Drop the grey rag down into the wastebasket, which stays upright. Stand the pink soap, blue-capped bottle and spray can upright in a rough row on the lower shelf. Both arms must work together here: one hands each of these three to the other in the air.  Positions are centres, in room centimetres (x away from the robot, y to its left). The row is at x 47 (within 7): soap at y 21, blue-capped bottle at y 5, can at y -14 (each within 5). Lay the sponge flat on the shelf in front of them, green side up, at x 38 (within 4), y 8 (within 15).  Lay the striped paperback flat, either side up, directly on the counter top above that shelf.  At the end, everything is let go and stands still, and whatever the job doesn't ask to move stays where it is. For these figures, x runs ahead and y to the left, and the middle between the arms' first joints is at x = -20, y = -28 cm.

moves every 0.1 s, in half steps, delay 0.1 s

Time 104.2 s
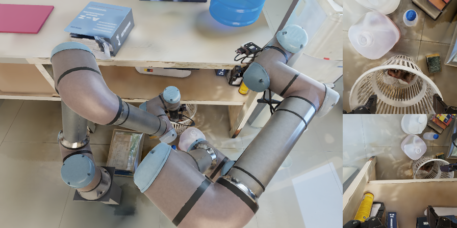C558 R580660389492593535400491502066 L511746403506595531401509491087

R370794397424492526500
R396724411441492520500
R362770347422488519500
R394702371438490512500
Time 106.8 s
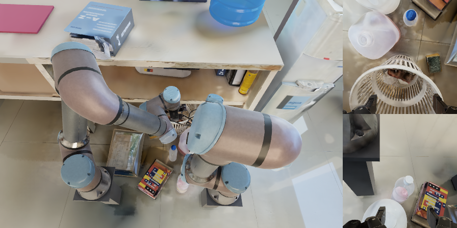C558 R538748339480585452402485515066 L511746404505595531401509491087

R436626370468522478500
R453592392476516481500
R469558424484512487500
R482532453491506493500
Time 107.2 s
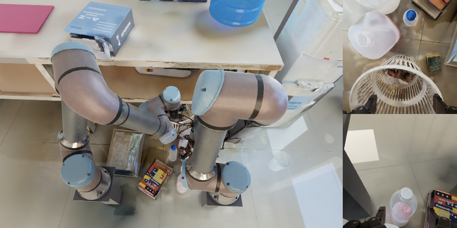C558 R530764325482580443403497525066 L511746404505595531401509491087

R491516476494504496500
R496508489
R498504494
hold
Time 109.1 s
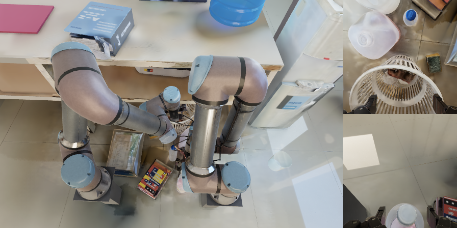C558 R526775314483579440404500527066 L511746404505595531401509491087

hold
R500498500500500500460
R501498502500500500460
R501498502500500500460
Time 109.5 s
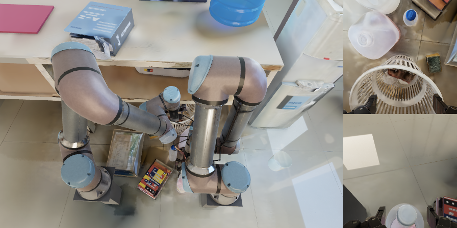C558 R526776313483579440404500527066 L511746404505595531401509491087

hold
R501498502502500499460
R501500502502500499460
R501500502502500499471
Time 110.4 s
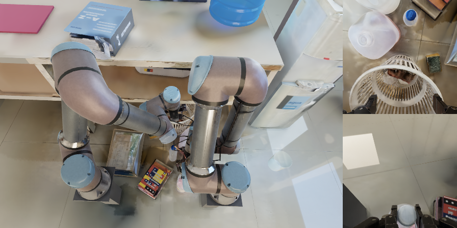C558 R526775314483579441404500527030 L511746404505595531401509491087

R505448526
R508426533
R511406534
R511388530
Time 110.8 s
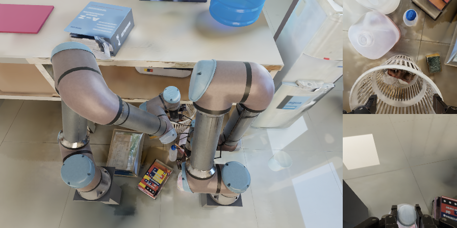C558 R527770316483579441404500527030 L511746404505595531401509491087

R510374522
R511366511
R509368501
R507376491
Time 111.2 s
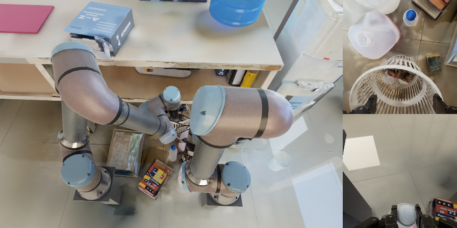C558 R528756319483579441404500527030 L511746404505595531401509491087

R507394485
R505420485
R502448489
R502470493
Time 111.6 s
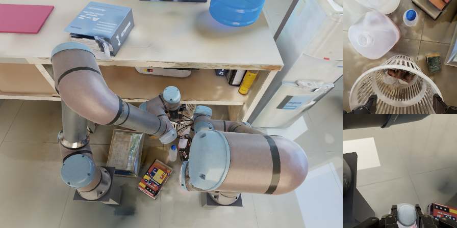C558 R529743318483579441404500527030 L511746404505595531401509491087

R501484497
R500492500
R501494502
R501496502
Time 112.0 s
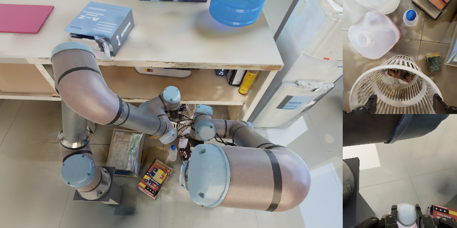C558 R529740317483579441404500527030 L511746404505595531401509491087

hold
hold
hold
L504500499
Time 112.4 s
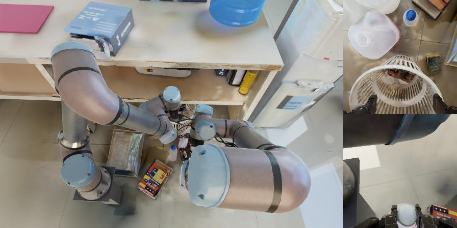C558 R529740317483579441404500527030 L511746404505595531401509491087

L507500497499504496500
L518500496499512492500
L529498491498520484500
L539494490498528477500
L546490487500536470500
L555480482504546464500
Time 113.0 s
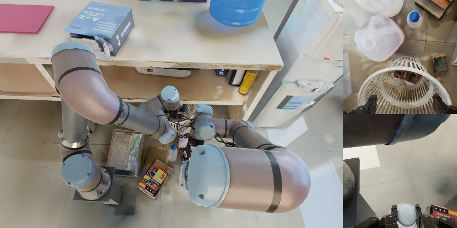C558 R529740317483579441404500527030 L514746403513595529401515498087

L560470478508554459500
L565456474513560455500
L563442468520566450500
L561426462527570447500
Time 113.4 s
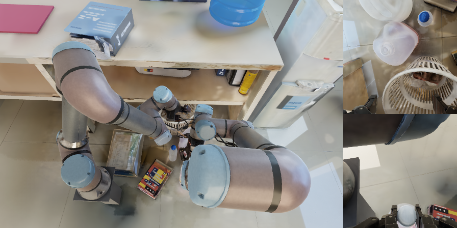C558 R529740317483579441404500527030 L520743401532591527405528515087

L554410456535574444500
L543396450543576443500
L531382441551578442500
L518374434557576442500
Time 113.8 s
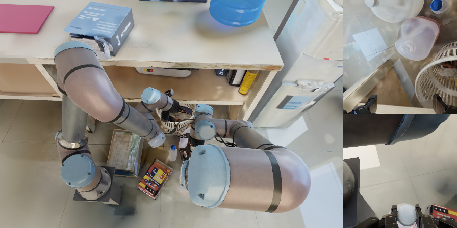C558 R529740317483579441404500527030 L529732395562575522426546549087

L502366426564574442500
L490364421569570444500
L477366417573564445500
L465372413575558449500
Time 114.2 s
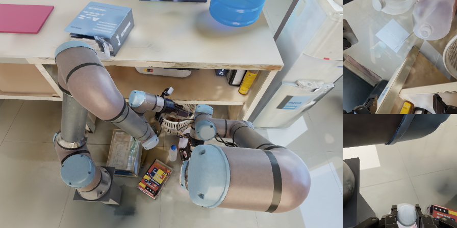C558 R529740317483579441404500527030 L530716387584553516458544579087

L459382413572552452500
L453394415569544457500
L453408419563538462500
L454424430556532468500
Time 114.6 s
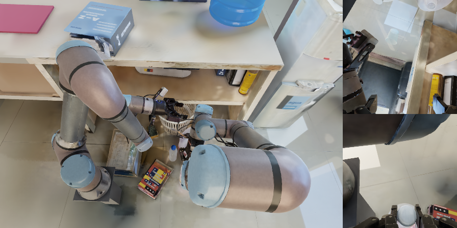C558 R529740317483579441404500527030 L526701377595530508485523596087

L461440442546524474500
L469458458533518481500
L479476474521510488500
L487488483512506493500
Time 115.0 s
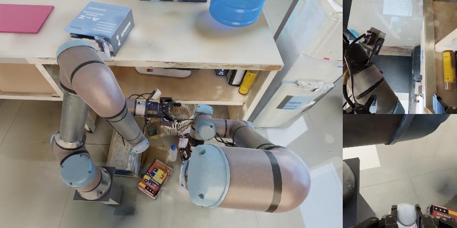C558 R529740317483579441404500527030 L521693370598518502498504600087

L493496492506502498500
L497500497
hold
hold
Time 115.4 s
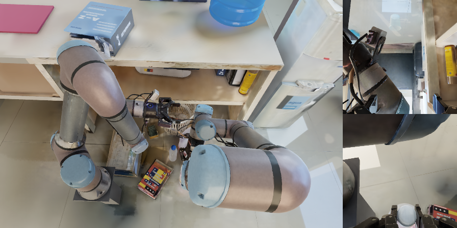C558 R529740317483579441404500527030 L520692368599516501499500600087

hold
R498498505500502500490
R494490519503512497490
R490476542505528496490
R485458570510548492490
R483438596511568489490
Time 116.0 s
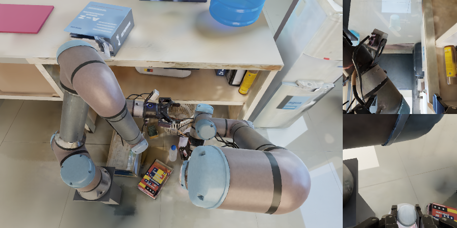C558 R528739319481579442405501532030 L520692368599516501499500600087

R482418618512586487490
R487396635512602487490
R491374647513616489490
R497354653512626491490
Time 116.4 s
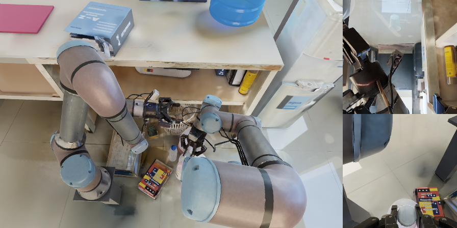C558 R526730332468583455421503561030 L520692368599516501499500600087

R506336652511632494490
R512322645508634499490
R516312635506634504490
R519308619506630511490
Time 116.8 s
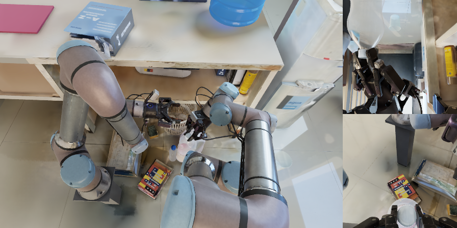C558 R526711350453586480463502593030 L520692368599516501499500600087

R520310604506624515490
R517318585504614518490
R515334569505602519490
R511354553504586518490
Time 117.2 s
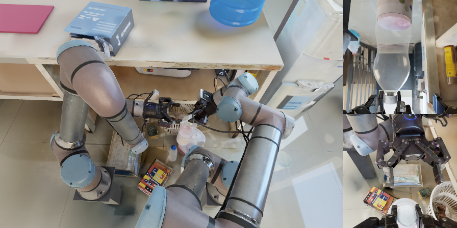C558 R528689363446584509515499599030 L520692368599516501499500600087

R507380540504570516490
R504412528502550512490
R503442518503532507490
R502466510502518506490
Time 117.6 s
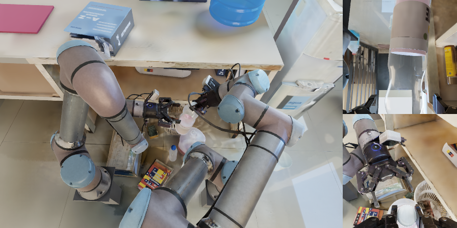C558 R529674368446580527544500590030 L520692368599516501499500600087

R502482506501510504490
R501490504
R501494504
R501496502
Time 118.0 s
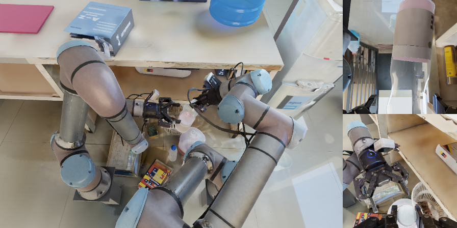C558 R530671369446579530549500587030 L520692368599516501499500600087

R501496502
hold
hold
hold
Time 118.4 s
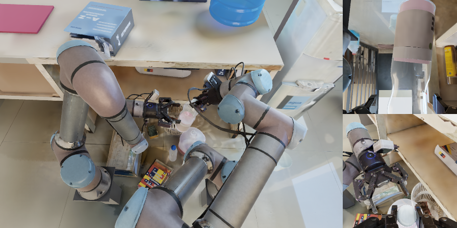C558 R530671369446579531550500587030 L520692368599516501499500600087

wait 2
R500502500491500499490
R499502498480498499490
R499502498480498499490
R499502498484498497490
R500502500491500499490
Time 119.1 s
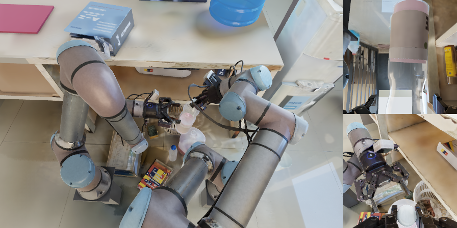C558 R530671369446580526550505587030 L520692368599516501499500600087

hold
hold
hold
hold
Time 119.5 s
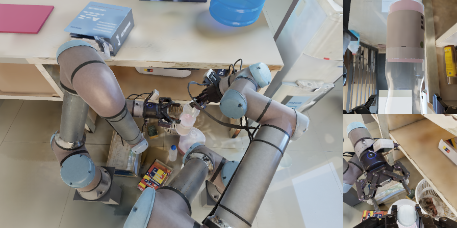C558 R529671369447581524550507586030 L520692368599516501499500600087

L518504502501500504500
L555512503502500512500
L593520504503500520500
L601520501504500522500
